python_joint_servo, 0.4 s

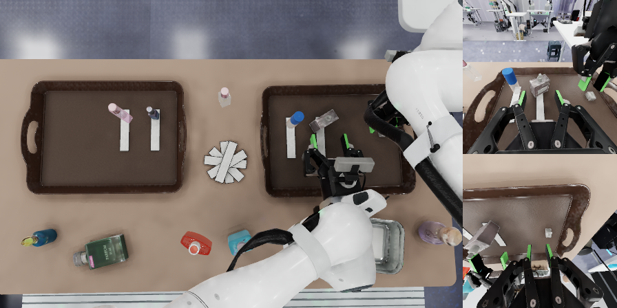R joints 6 35 -5 -78 4 91 4, 612 -372 71, -34 3 -94, -5 -100 -1, 38. L joints -50 53 -13 -70 91 124 -112, 584 -242 65, 91 1 -42, 1 -100 0, 71. Camera 465 13 854, 10 -3 -99, 0 -100 3
right.servo_j([0.112, 0.619, -0.081, -1.358, 0.062, 1.581, 0.075])
right.gripper.move(0.038)
left.servo_j([-0.866, 0.919, -0.232, -1.216, 1.595, 2.171, -1.963])
left.gripper.move(0.071)

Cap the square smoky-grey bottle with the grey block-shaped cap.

right.servo_j([0.098, 0.613, -0.087, -1.393, 0.038, 1.614, 0.018])
left.servo_j([-0.865, 0.918, -0.233, -1.216, 1.594, 2.170, -1.961])
left.gripper.move(0.070)
